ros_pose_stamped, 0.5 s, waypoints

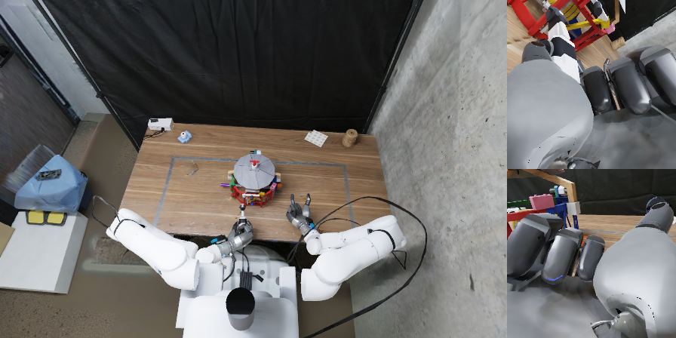R 483 -224 122, 88 12 45, -24 -72 65, 83, tips -84 -117 230, -81 -216 229, -31 -138 134, -12 -143 127, 7 -146 125. L 324 55 122, 97 8 -22, 9 -100 3, 34, tips -53 149 220, -54 195 221, -18 147 127, 0 153 117, 17 159 112. Camera -125 -11 1378, 51 2 -86, 5 -100 1
right_pose: {position: {x: 0.4830, y: -0.2238, z: 0.1223}, orientation: {x: 0.464, y: 0.242, z: 0.803, w: 0.287}}
right_gripper: {position: 0.0833}
right_thumb: {thumb_x: -0.0844, thumb_y: -0.1174, thumb_z: 0.2296}
right_index: {index_x: -0.0810, index_y: -0.2160, index_z: 0.2292}
right_middle: {middle_x: -0.0306, middle_y: -0.1376, middle_z: 0.1344}
right_ring: {ring_x: -0.0122, ring_y: -0.1426, ring_z: 0.1271}
right_little: {little_x: 0.0066, little_y: -0.1460, little_z: 0.1255}
left_pose: {position: {x: 0.3237, y: 0.0547, z: 0.1222}, orientation: {x: -0.780, y: -0.046, z: -0.624, w: 0.017}}
left_gripper: {position: 0.0336}
left_thumb: {thumb_x: -0.0533, thumb_y: 0.1492, thumb_z: 0.2202}
left_index: {index_x: -0.0539, index_y: 0.1951, index_z: 0.2213}
left_middle: {middle_x: -0.0178, middle_y: 0.1470, middle_z: 0.1266}
left_ring: {ring_x: -0.0004, ring_y: 0.1530, ring_z: 0.1171}
left_little: {little_x: 0.0172, little_y: 0.1589, little_z: 0.1121}

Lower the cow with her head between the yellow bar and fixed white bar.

right_pose: {position: {x: 0.4830, y: -0.2239, z: 0.1223}, orientation: {x: 0.464, y: 0.242, z: 0.802, w: 0.287}}
right_gripper: {position: 0.0850}
right_thumb: {thumb_x: -0.0845, thumb_y: -0.1180, thumb_z: 0.2296}
right_index: {index_x: -0.0809, index_y: -0.2156, index_z: 0.2294}
right_little: {little_x: 0.0066, little_y: -0.1462, little_z: 0.1253}
left_pose: {position: {x: 0.3265, y: 0.0296, z: 0.1217}, orientation: {x: -0.768, y: -0.018, z: -0.641, w: -0.002}}
left_gripper: {position: 0.0000}
left_thumb: {thumb_x: -0.0535, thumb_y: 0.1487, thumb_z: 0.2203}
left_index: {index_x: -0.0537, index_y: 0.1945, index_z: 0.2213}
left_ring: {ring_x: -0.0004, ring_y: 0.1529, ring_z: 0.1173}
